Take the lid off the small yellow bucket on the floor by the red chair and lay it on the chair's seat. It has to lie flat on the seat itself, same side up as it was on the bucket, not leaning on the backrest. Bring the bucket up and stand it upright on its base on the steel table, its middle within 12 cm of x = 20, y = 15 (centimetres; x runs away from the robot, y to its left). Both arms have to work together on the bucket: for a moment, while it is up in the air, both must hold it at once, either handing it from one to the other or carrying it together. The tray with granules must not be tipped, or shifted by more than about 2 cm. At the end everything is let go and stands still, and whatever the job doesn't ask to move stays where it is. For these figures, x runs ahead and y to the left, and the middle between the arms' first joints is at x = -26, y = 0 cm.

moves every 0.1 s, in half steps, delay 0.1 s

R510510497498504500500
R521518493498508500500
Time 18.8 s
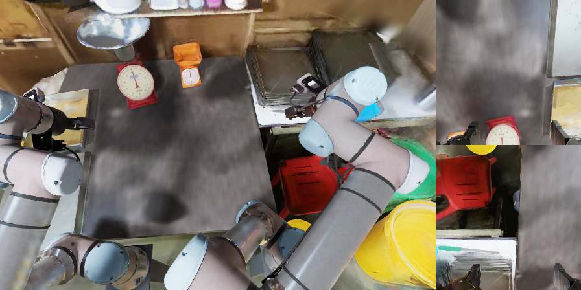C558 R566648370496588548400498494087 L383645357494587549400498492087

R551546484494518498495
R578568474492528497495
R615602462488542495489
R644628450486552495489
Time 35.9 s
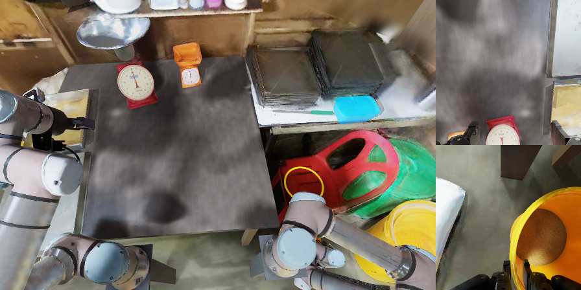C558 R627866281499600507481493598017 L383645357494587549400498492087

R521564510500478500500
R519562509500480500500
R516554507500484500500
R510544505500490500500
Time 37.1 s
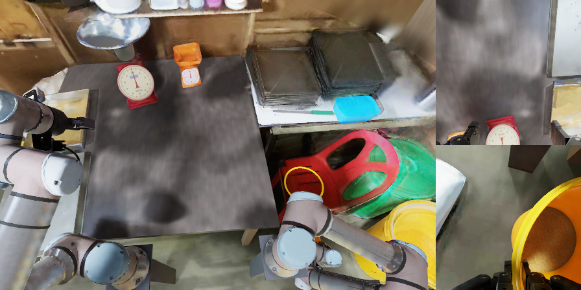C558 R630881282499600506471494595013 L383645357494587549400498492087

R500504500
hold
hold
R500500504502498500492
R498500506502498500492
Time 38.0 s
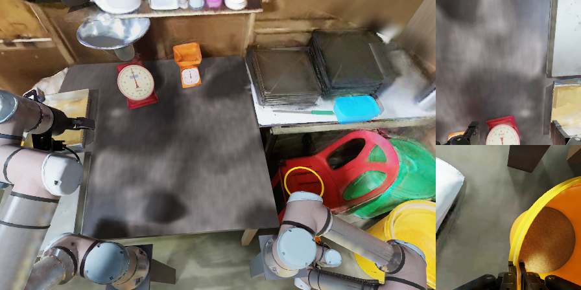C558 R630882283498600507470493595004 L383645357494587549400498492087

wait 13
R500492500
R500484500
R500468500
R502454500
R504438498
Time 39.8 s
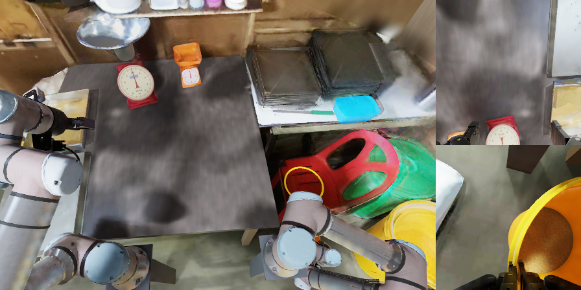C558 R629880283498600507470493595004 L383645357494587549400498492087

R504430498
R504436498
R504444498
R502462500
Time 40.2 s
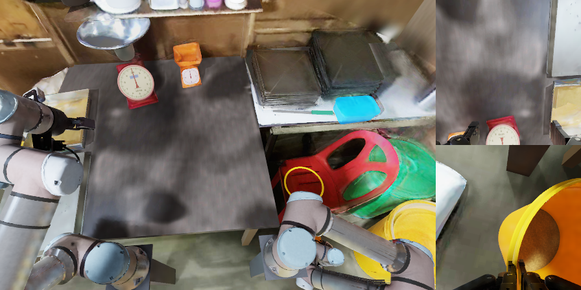C558 R629872283498600507470493595006 L383645357494587549400498492087

R502476500
R502486500
R504492500
R504494498
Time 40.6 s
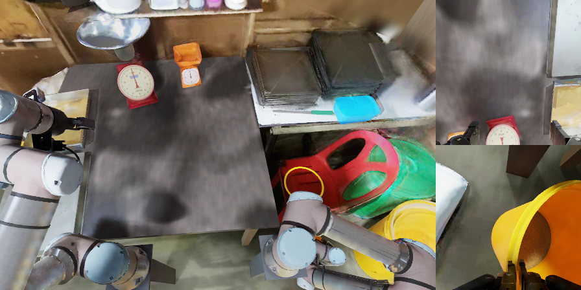C558 R629870283498600507470493595007 L383645357494587549400498492087

R504496498
R504496498
R502498500
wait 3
R505504490
R507508480
R513518461
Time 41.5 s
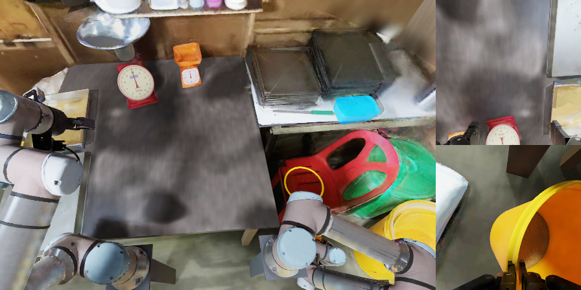C558 R630869283498600507470493595007 L383645357494587549400498492087

R518528443
R519538431
R519544425
R517542431
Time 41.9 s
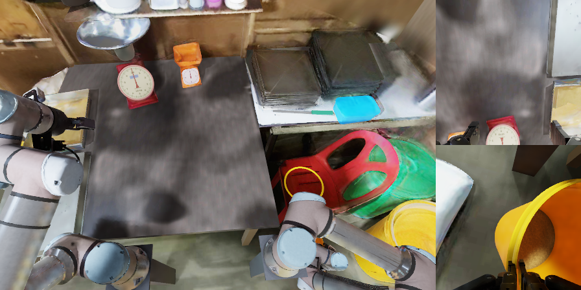C558 R632873276499600507470493595005 L383645357494587549400498492087

R515540437
R512536447
R511534453
R509530461
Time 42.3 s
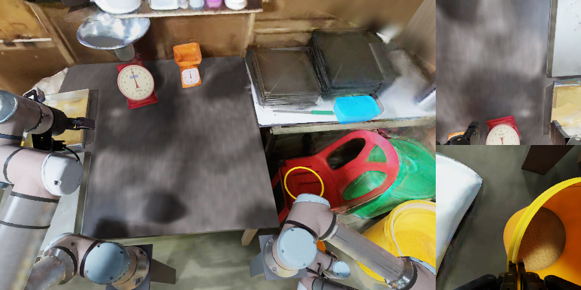C558 R634877269499600507470493595004 L383645357494587549400498492087

R508526467
R504518476
R501512484
R501508488500500502514
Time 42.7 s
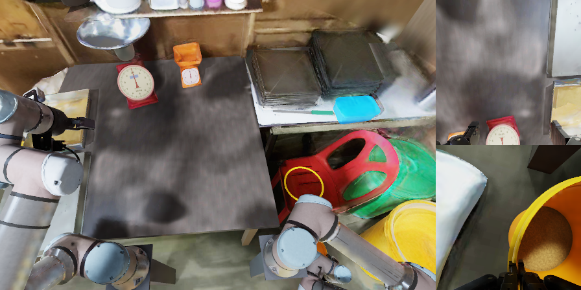C558 R636880265499600507470493595004 L383645357494587549400498492087

R501504492
R498504494500500502506
R498502496500500502506
hold
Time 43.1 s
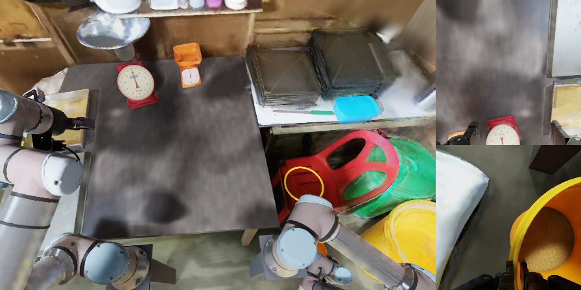C558 R636880264498600507470493595018 L383645357494587549400498492087

R500502498500500500492
hold
hold
hold
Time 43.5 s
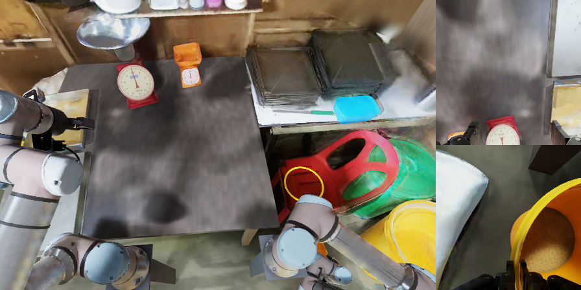C558 R636880264498600507470493595010 L383645357494587549400498492087

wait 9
R498504502
R496506502
R496510502
R496512502
R496510502
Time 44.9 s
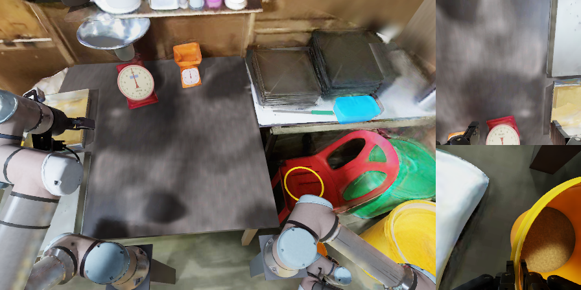C558 R636881264498600507470493595010 L383645357494587549400498492087

R498508502
R498504500
hold
hold
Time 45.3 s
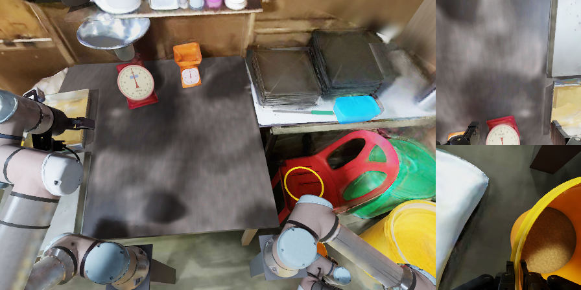C558 R635882264498600507470493595010 L383645357494587549400498492087

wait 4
R500500504500500500495
R500500506500500500495
R500500504500500500490
R500500504500500500490
R500500504500500500493
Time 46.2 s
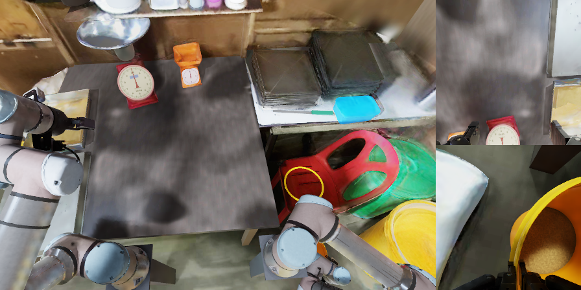C558 R635882264498600507470493595006 L383645357494587549400498492087

R500500502500500500495
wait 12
R500492504496500500496
R498486506494500498496
R497474512486500497496
R495462516480500495496
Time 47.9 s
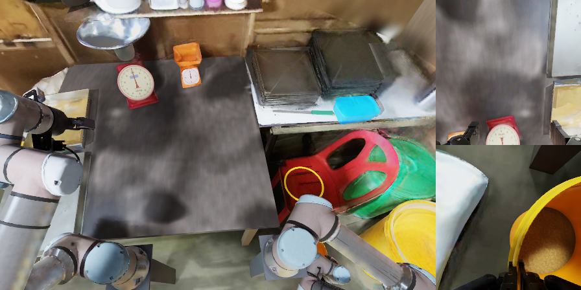C558 R635881265499600505471495595004 L383645357494587549400498492087

R497452518474500492496
R497446516469500490496
R499440514467500488496
R501436512465500487496
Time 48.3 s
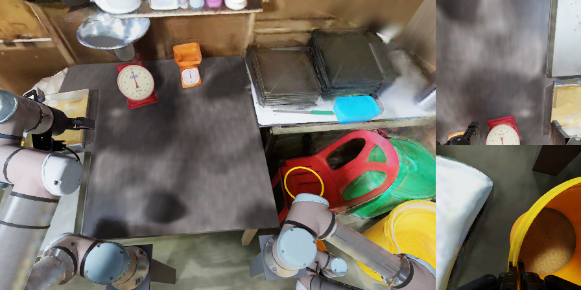C558 R634876267501600494471506595004 L383645357494587549400498492087

R501432508467500488496
R502430506469500490496
R504428502473500490496
R504428500476500492496
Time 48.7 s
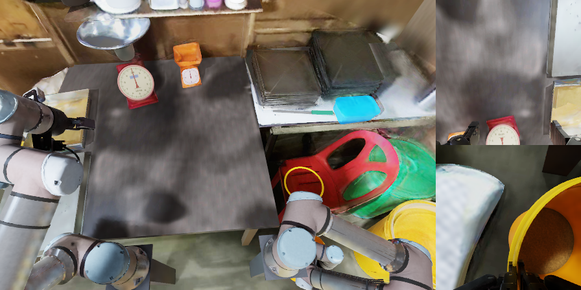C558 R633869268505598482471519594004 L383645357494587549400498492087

R504444500484500495496
R504462500490500495496
R504476500494500498496
R504486500
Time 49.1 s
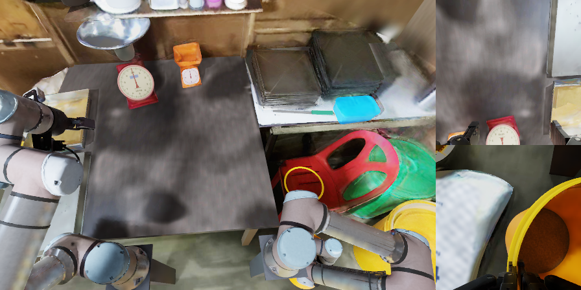C558 R633863268507597475472526592005 L383645357494587549400498492087

R504492500
R504494500
R504496500
R504496500
R504496500
R504496500
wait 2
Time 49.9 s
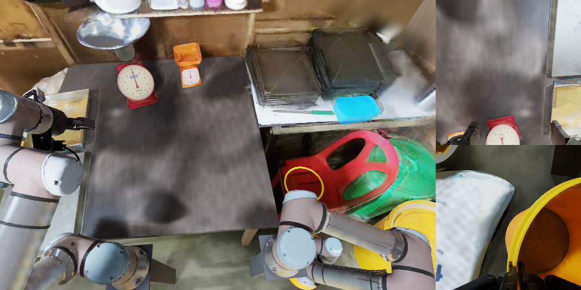C558 R634861268508596474472527592005 L383645357494587549400498492087

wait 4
R502490500
R504480500
R514448503500498500496
R522420504
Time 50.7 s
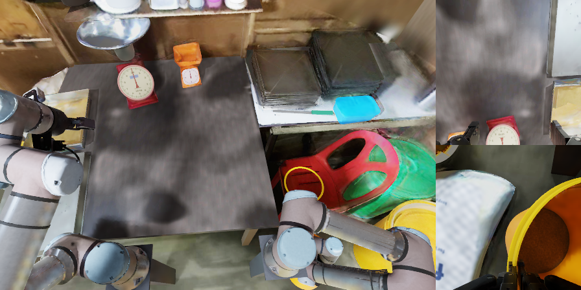C558 R634860268508596474472528592005 L383645357494587549400498492087

R534376506500494500496
R542342507500494500496
R551308510500492500496
R557284510500492500496
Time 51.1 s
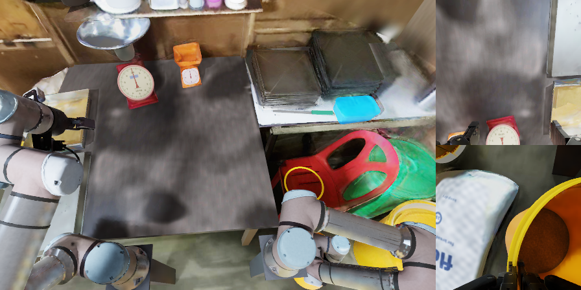C558 R638847268509596474470528591005 L383645357494587549400498492087

R561268512500492500496
R561258512500492500496
R561254514500492500496
R561252516500492500496
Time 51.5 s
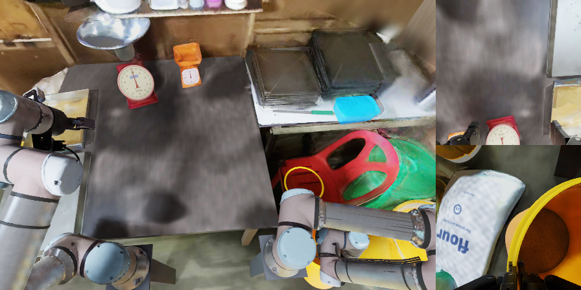C558 R646820269510596474467528590005 L383645357494587549400498492087

R557252520500490500496
R554254524500490500496
R546256533500488500496
R539260541500486500496
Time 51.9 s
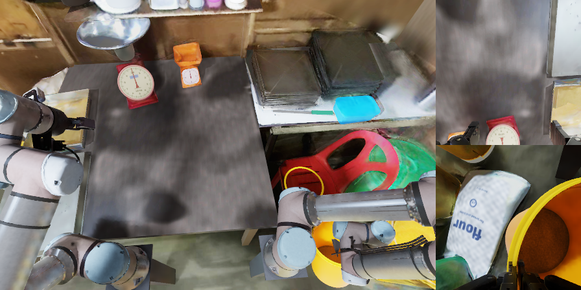C558 R655786272511596475463528589005 L383645357494587549400498492087

R530262552500484500496
R524266562500484500496
R517268573500482500496
R508272585500480500496
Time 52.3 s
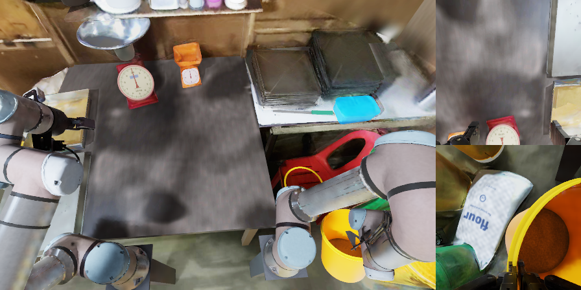C558 R659762277512596475458528587005 L383645357494587549400498492087

R499276596500478500496
R490278608500476500496
R479282621500474500496
R473286630500472500496
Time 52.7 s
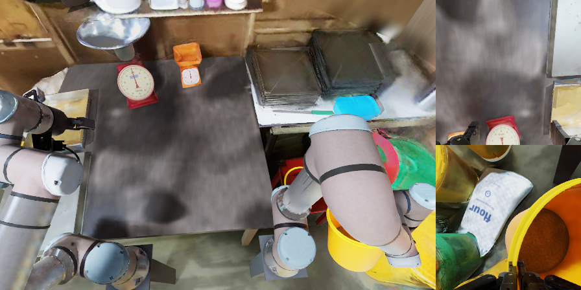C558 R659732290515596477450528582005 L383645357494587549400498492087

R464290640500470500496
R457292647500468500496
R453294653500468500496
R451294657500468500496
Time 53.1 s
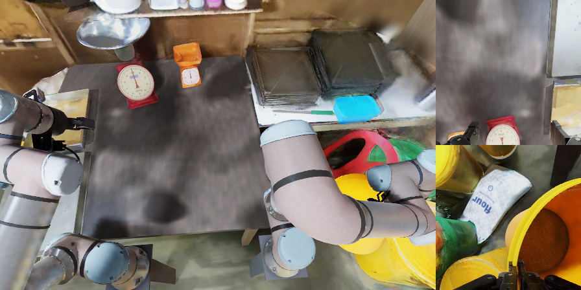C558 R655707307517596479440527575005 L383645357494587549400498492087

R449296659500468500496
R447296659500466500496
R439304656500466500496
R433312654500466500496
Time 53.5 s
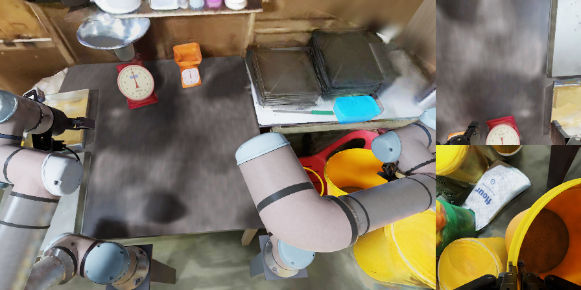C558 R649683326520596481430527566005 L383645357494587549400498492087

R417328648500466500496
R405342644500466500496
R388360636500466500496
R374374631500466500496
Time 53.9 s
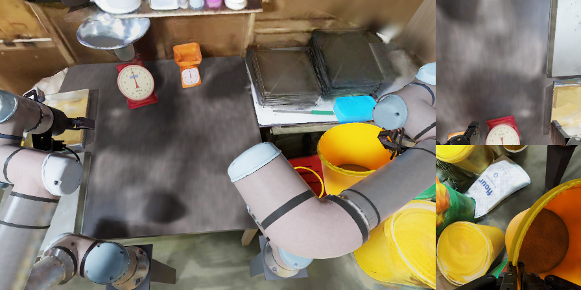C558 R640663344522596484421527555005 L383645357494587549400498492087

R357392624500466500496
R343408619500464500496
R326426612500464500496
R310442607500464500496
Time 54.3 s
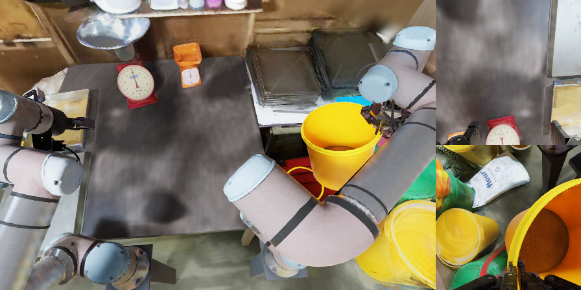C558 R622650360525596488414527543005 L383645357494587549400498492087

R294458600500464500496 L506502504496500498500
R281472595500464500496 L514504507494502494500
R269482588500464500496 L531508518487504485488
R261490583500464500496 L544512527479506478488
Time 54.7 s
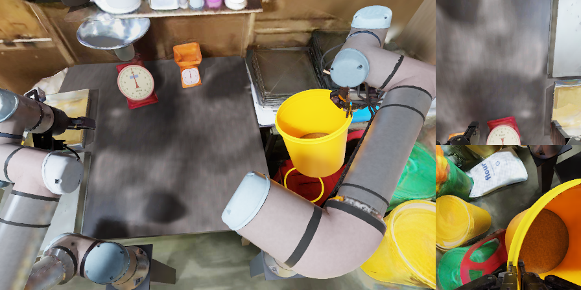C558 R597646372526596491408527529005 L384646358496588548400499493087

R256496573500466500496 L558516534474508472479
R255500567500466500496 L565518541470508468479
R253502555500468500496 L571520543468508466480
R254504547500470500496 L573520545467508464481
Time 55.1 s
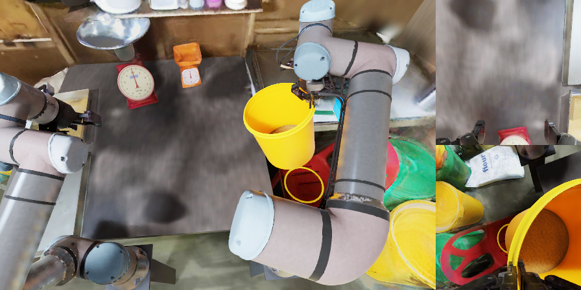C558 R572645380527596495405527517005 L390647361506592539400509495071

R257506537500474500496 L575520545467508464480
R257508527500476500496 L575520545467508462481
R258510517500480500496 L575518545467508462481
R259512509500480500496 L575518545467508462482
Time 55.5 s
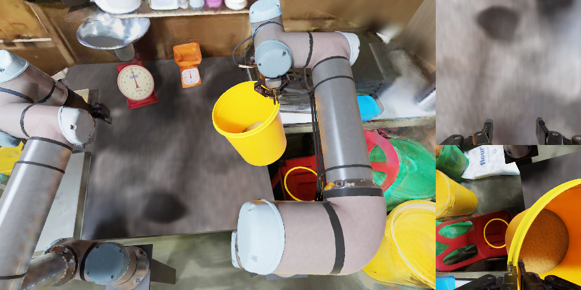C558 R539646386528596498404528505005 L401650367523594524403525496048

R263514501500482500496 L579520546469508464482
R270514496500484500496 L583522548470508466482
R288514493500486500496 L585524548474508472484
R306512490500488500496 L585528548479506478485
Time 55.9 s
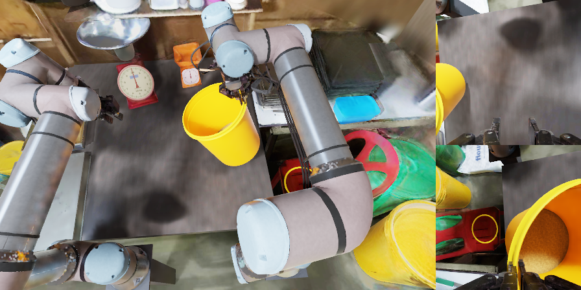C558 R511648386528596500404528498005 L410653373538592511408539495030

R336510490500490500496 L587530546485504485488
R360508492500492500496 L589532544489502489489
R394506492 L578528538493502491494
R422504494 L566524531496502496494
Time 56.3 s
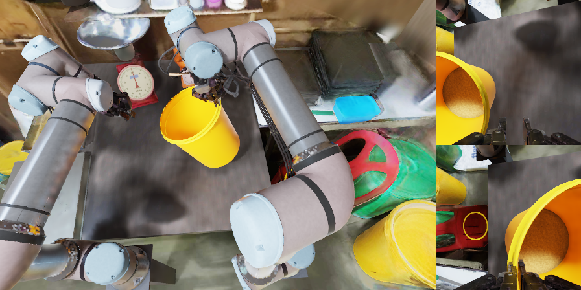C558 R494649385528596502404528495005 L419656378543590505410544494021

R450502496 L545516521
R470502498 L527512514
R484500501 L516506507
R492500501 L508504505
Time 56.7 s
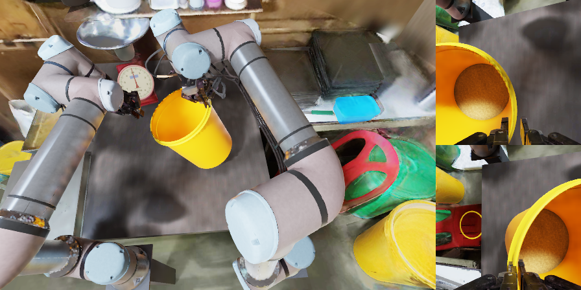C558 R486650384528596502404528494005 L425658381545589503411545495017

R496498502 L504502502
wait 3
L504514500
L508526501
L514544501
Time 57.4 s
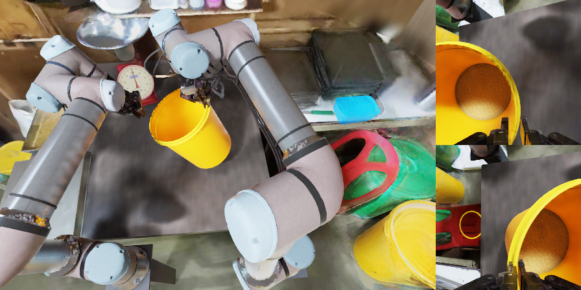C558 R486650385528596502404528494005 L426659381545589503411545495017

L520558501
L518556501
L516550501
L514542501
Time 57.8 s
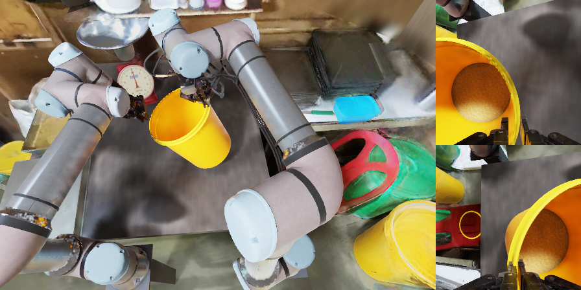C558 R486650385528596502404528494005 L428665381545589503411545495017

L512534501
L512530501
L512528501
L512526501500498498494
